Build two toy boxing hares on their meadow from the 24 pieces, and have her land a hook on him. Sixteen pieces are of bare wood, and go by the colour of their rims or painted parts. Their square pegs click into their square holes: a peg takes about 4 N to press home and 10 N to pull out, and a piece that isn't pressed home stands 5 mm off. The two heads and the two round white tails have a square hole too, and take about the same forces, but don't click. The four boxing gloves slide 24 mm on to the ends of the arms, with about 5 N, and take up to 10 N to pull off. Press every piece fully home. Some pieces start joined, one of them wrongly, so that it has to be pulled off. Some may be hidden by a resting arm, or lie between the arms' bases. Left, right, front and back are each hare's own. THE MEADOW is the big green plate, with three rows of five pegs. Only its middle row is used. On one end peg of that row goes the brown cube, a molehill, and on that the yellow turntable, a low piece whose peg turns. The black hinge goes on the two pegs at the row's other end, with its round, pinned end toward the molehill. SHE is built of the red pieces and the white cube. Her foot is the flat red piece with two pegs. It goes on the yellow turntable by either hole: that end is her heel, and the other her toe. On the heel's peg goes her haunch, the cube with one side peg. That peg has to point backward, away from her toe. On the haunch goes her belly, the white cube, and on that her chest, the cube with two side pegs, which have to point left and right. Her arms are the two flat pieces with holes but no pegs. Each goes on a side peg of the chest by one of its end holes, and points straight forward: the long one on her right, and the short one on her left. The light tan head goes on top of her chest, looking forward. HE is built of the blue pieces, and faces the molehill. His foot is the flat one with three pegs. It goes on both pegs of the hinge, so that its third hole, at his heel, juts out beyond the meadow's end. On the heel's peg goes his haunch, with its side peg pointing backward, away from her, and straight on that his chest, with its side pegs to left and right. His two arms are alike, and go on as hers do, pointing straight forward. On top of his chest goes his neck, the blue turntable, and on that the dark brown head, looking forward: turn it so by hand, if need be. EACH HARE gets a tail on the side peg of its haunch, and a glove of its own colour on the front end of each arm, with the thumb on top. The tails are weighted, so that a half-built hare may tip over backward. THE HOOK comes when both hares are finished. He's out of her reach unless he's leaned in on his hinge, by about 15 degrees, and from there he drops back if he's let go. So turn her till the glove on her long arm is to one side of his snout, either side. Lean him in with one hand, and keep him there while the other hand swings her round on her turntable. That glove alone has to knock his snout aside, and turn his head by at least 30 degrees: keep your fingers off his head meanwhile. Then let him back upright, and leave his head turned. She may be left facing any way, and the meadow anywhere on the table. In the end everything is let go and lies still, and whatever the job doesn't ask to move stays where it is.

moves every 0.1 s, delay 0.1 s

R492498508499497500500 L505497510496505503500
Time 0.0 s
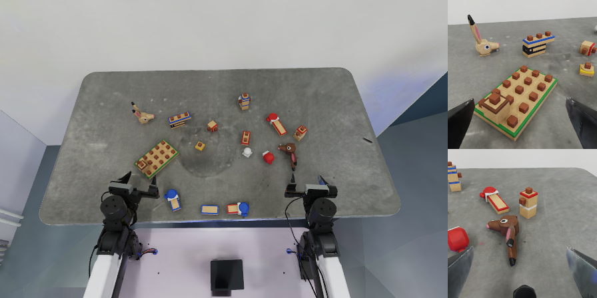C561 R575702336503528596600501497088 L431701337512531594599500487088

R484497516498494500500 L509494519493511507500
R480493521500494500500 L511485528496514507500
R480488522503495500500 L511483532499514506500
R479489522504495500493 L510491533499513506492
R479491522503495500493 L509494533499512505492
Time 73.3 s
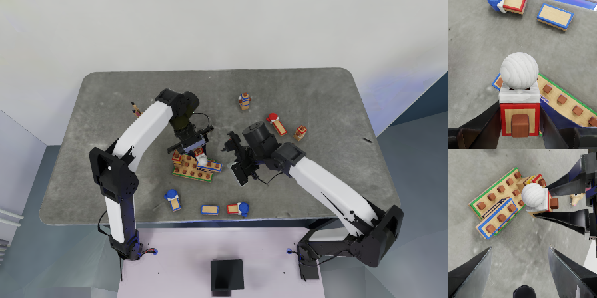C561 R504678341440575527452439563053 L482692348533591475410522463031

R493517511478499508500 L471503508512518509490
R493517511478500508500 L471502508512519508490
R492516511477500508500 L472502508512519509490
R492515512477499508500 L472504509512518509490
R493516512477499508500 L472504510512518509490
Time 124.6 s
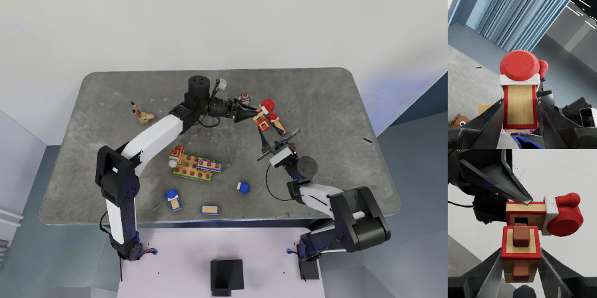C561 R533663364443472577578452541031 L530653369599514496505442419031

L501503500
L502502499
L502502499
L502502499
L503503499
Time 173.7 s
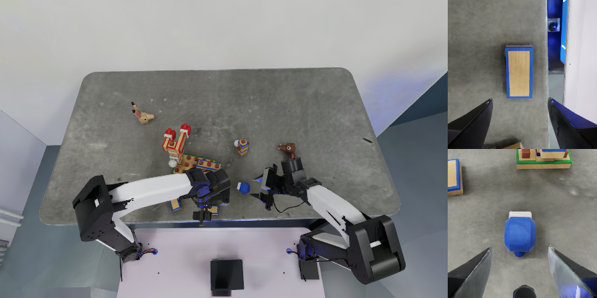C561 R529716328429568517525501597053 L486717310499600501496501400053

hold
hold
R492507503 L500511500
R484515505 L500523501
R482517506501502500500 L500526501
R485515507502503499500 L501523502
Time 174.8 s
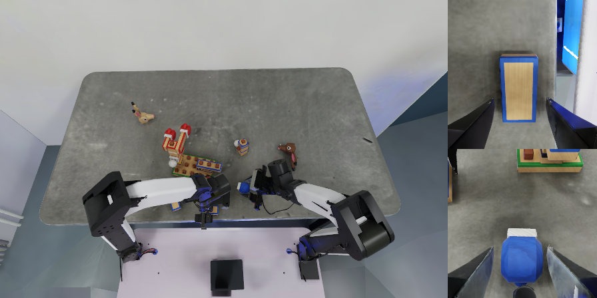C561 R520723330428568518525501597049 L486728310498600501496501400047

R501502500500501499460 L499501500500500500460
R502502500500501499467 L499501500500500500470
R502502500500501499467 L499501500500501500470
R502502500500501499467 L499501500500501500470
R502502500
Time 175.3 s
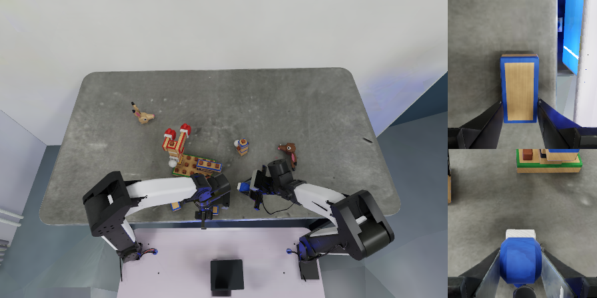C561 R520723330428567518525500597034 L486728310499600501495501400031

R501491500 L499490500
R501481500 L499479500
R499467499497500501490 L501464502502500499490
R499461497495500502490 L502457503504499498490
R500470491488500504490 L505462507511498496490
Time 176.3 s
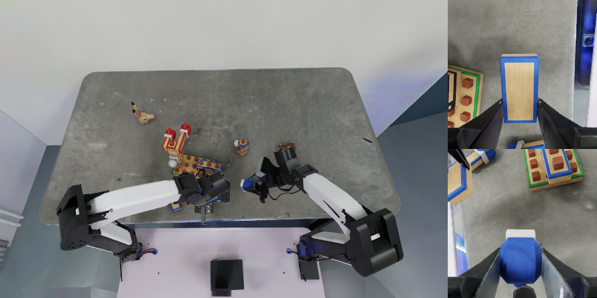C561 R522708327425566504528526592034 L489707316509596525498526403031

R499478491479503510490 L513479516519496490490
R499476492480503511490 L512483516518496490490
R499475494480504511490 L510490514515497491490
R498473495480504512490 L510493512513497492490
R492479497485503510490 L510497510511498493490
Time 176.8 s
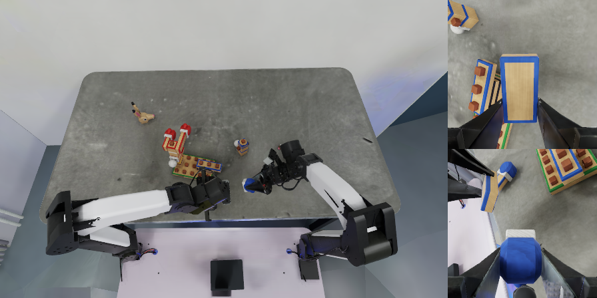C561 R522698324416554489528560575034 L493700323519583553508553415031

R486486499489503508490 L508499509510498494490
R484492501494501505490 L507500508510498494490
R485495501498500504490 L507500508510498493490
R487498500499500503490 L506497506507499494490
R488498501 L505494504504499496490
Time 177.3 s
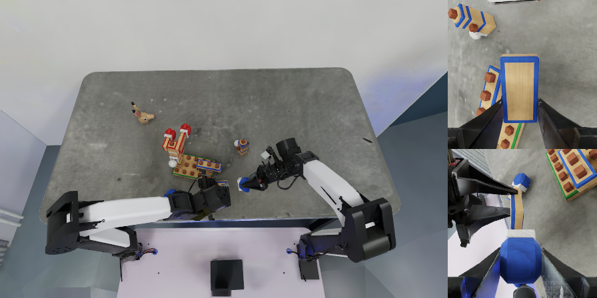C561 R517695324413547485527571566034 L495703326523573564513563423031

R490498502 L504493502502500497490
R491499502 L503495501
R492500501 L503495501
R491500501 L503496501
R493499501 L502497501
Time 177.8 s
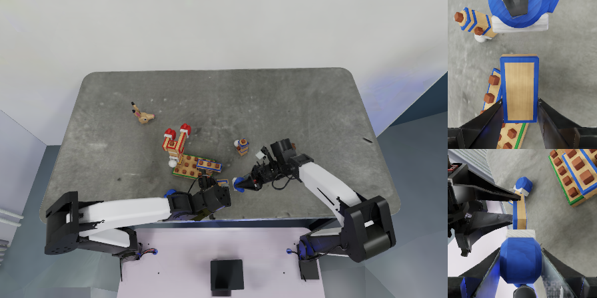C561 R513696324412546485526571565034 L496702326524572566514564425031

R496499501 L502497501
R498498500 L501498500
R499498500
R499498500
R499498500
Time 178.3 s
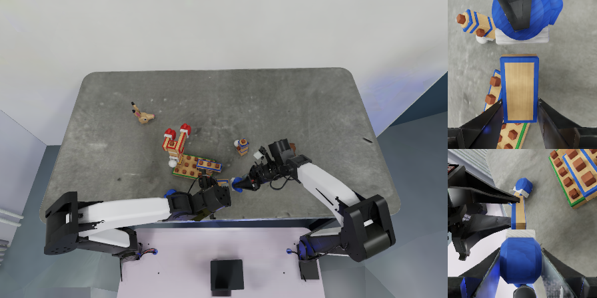C561 R512696324412546485526571565034 L496701326525571566514565425031

R499498500
R499498500
hold
hold
hold
hold
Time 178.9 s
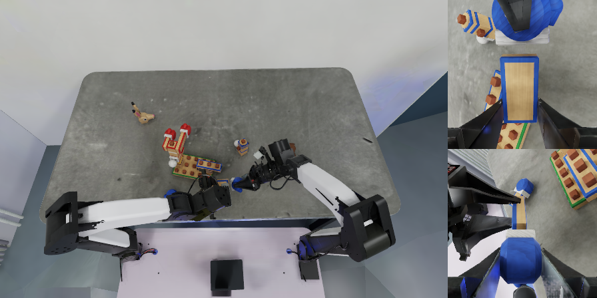C561 R512696324412545485526571565034 L496701326525571566515565425031

hold
R497500501500501501490
R494501502
R495501501
R498502500
R500502500
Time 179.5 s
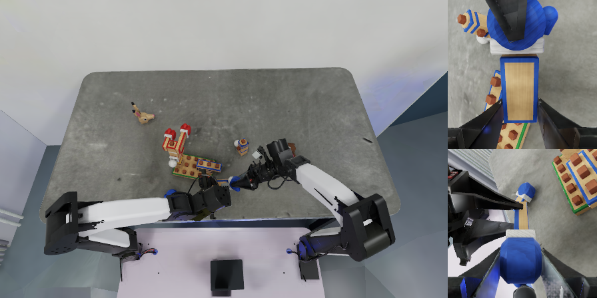C561 R510695325411544486524571566034 L496701326525571566515565425031

R501503499
R501502499
R501502500
hold
hold
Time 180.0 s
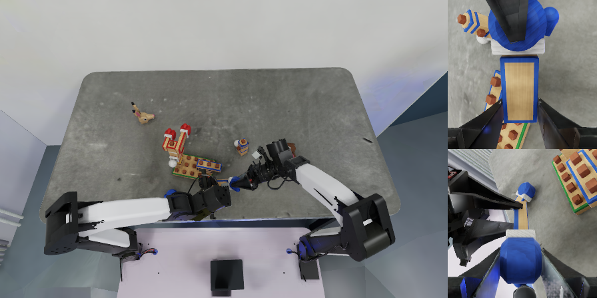C561 R510695325411544486525571565034 L496701326525571566515565425031

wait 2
R499502500
R497502500
R495502500
R495501501
R495501501
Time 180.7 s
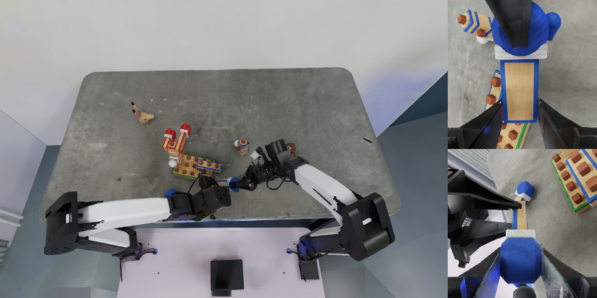C561 R509696324412545486526572565034 L496701326525571566515565425031

R495501501
R495502501
R494502501
R496501501
hold
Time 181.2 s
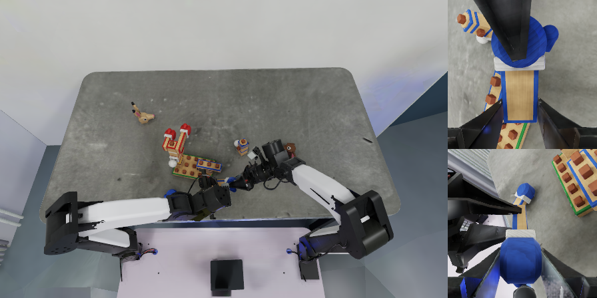C561 R507697325412544486526572565034 L496701326525571566515565425031

hold
hold
R497501500
R495502501
R493502501
R493502500 L503499500
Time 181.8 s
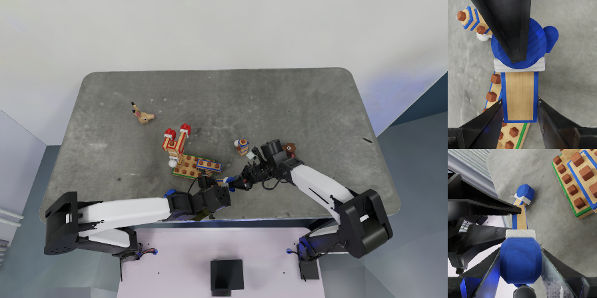C561 R506697325412544486526572565034 L495702327523571566514565425031

R490502499501500502490 L513493499500501495490
R489501498502499503490 L517490499500502493490
R492500500 L513491500501501495490
R494499499 L517489499501502493490
R494499498 L520487498500502491490
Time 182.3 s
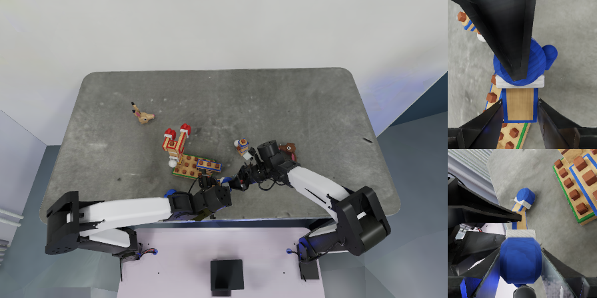C561 R503698325411543487525571566034 L496701327523571567514565426031

R494499497 L520487498500503491490
R495498497 L521487497500503490490
R498498498 L517490498500503492490
R500498498500499501490 L514492498499502493490
R502499498 L512493498499502494490
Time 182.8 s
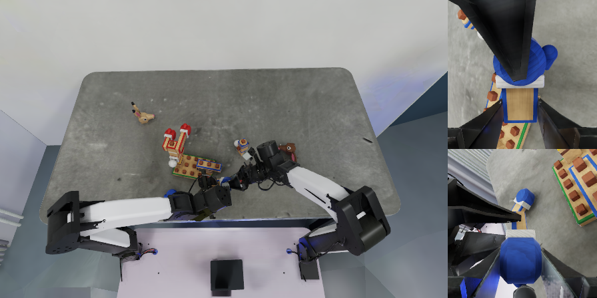C561 R503698325411543488525571566034 L495702327522571567514566426031

R502499498499500501490 L509495499500502495490
R503499498 L506497499500501496490
R503499500499501500490 L503498500500500498490
R504500500 L500500500
R503501500
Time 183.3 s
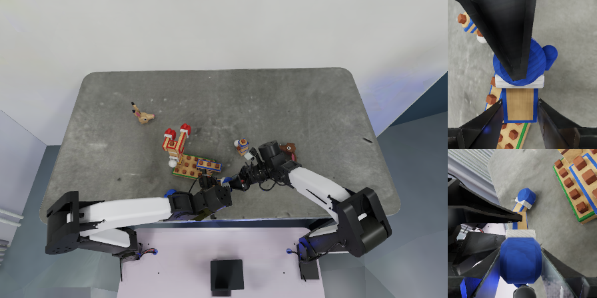C561 R504698325410542487525572565034 L497701327524571566515565425031

R502501500
R502501500 L498500500
R502501500 L498500500
R502502500 L498501501
R501502500 L498501501
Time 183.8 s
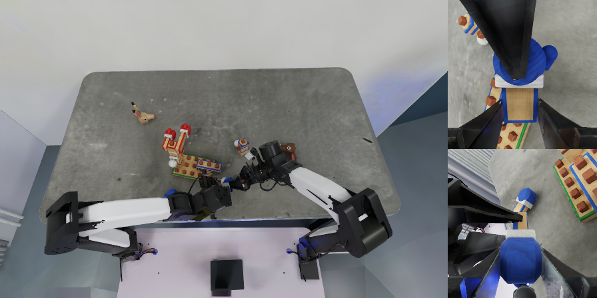C561 R504697325410542487525573564034 L497701326525571566515564425031

R501501501 L498500501
R501501501 L498500501
L498500501
L498500501
L498500501
L498500501
L498500501
L498500501
R500500500500500500523 L498500501
R500500499499500500523 L498500501
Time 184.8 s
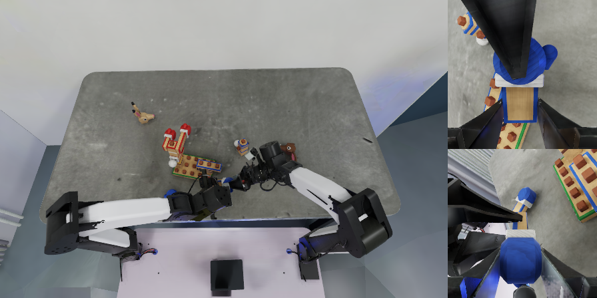C561 R504698325410542487525572564035 L497701326525571566515564425031

R500499499500500500519
R498497498 L502502497
R505493499 L502502497
R513490500 L502502497
R523484501500498502500 L501502498
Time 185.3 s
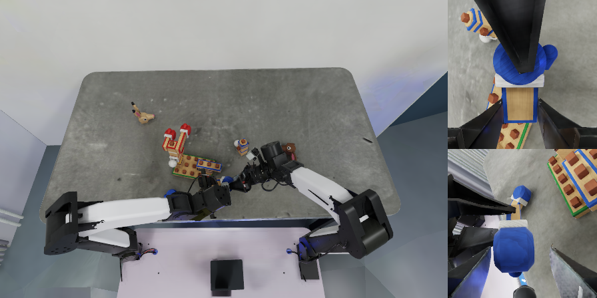C561 R507698325411545489528572563055 L496701327524570567516565426031

R528480501500497503500
R531479500500497502500
R519485498500496502500
R510480506505492500500
R507471517509488497500
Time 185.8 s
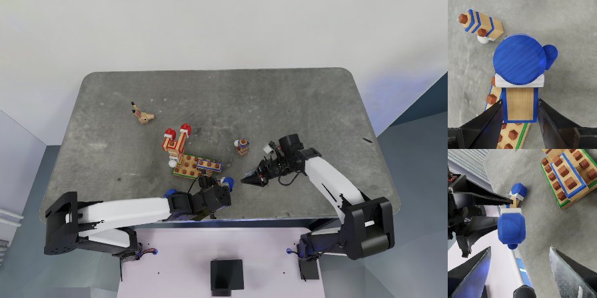C561 R519692328412546488528571564055 L496701327525571566516564425031

R506469521512485495500
R503475516511483494500
R502483513511483493500
R501488513511483493500
R501496513510483494500
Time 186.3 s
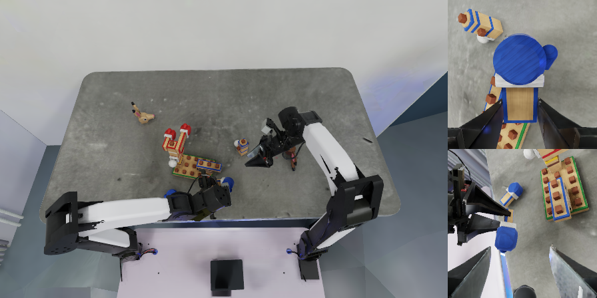C561 R521680339422558479518554582055 L496701326525571566516564425031

R500502514510483494500
R500508516510483494500
R499511517511483494500
R499514518511483493500
R499515518511483493500
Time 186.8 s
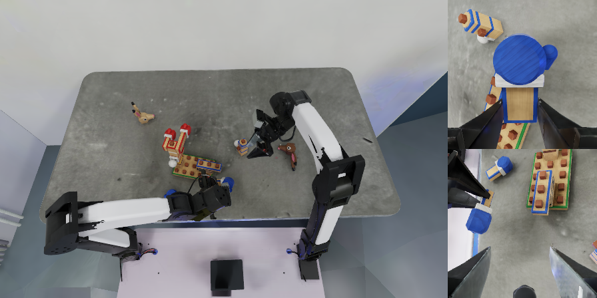C561 R522684349437572472501537593055 L496701326525571566516564425031

R499516519510483494500
R499517519510483494500
R499517519510484494500
R498517519510484493500
R498516518510484494500
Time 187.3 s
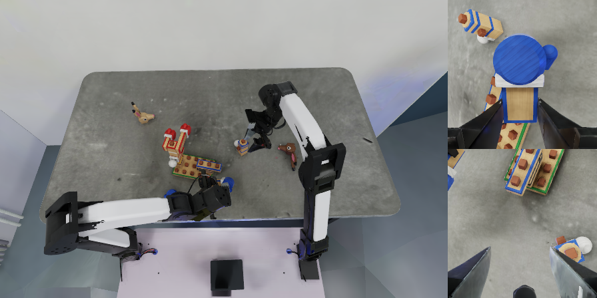C561 R524692360455585473480519596055 L496701326525571566516565425031

R498515517509485494500
R498513515508487495500
R498511512507488496500
R497510511506489497500
R496508511505491497500
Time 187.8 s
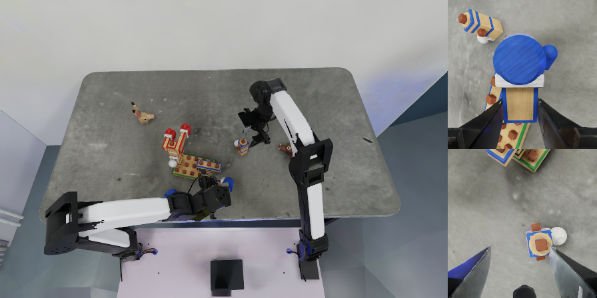C561 R525699368470593479461508592055 L496701326525571566516565425031

R495508508504493498500
R495506504502495499500
R495505504501495500500
R495505505501495499500
R496505503501495499500
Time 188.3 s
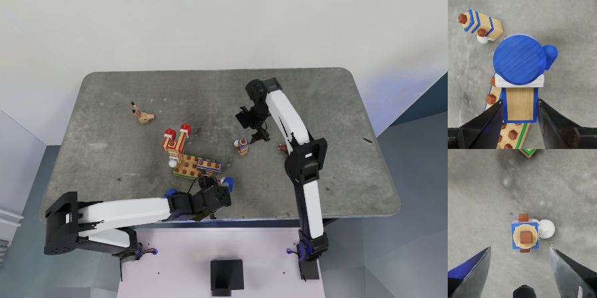C561 R525701373477596484452503588055 L496701326525571566516565425031

R496505502501495499500
R495504502501496500500
R495504500
R494502499
R494502498
